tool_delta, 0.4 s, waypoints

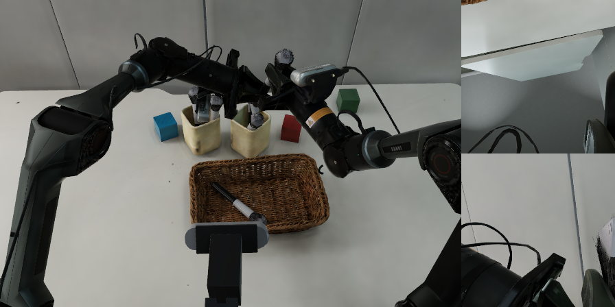R 89 513 668, -49 -14 86, 84 17 51, 18. L 65 585 680, 90 44 5, 3 -18 98, 17. Camera 834, 0 75 66, 100 0 0

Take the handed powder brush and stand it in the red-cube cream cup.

R500502500500500500482 L500499497500500500523
